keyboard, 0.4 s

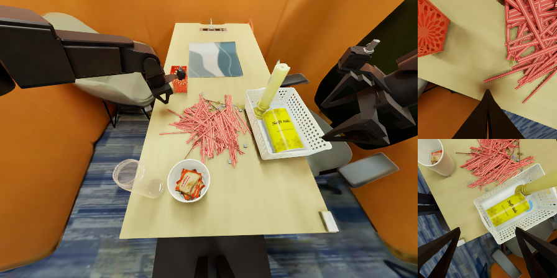R 265 223 185, -35 93 14, 40 1 92, 99. L -171 392 409, 5 100 2, 49 0 -87, 0. Base. Camera 444, 1 86 51, 100 -1 0

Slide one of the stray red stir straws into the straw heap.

L> a4 f7 w9 i1
